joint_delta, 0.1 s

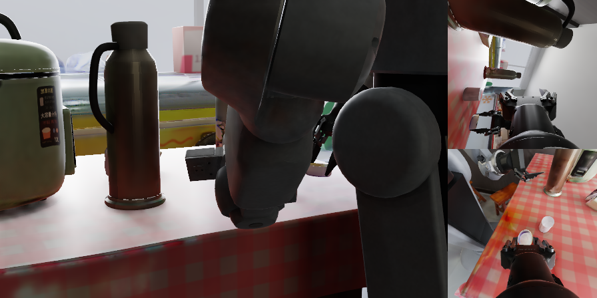R joints -70 41 5 115 -8 -24 -67, 277 -113 47, 0 59 -81, 100 0 1, 46. L joints 98 -53 -2 -101 -109 8 53, 320 66 203, 73 -60 34, -16 33 93, 85. Camera -371 718 273, 73 -65 -18, -67 -75 0

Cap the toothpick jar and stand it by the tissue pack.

R469520563467596616516454 L500500500500500500500501
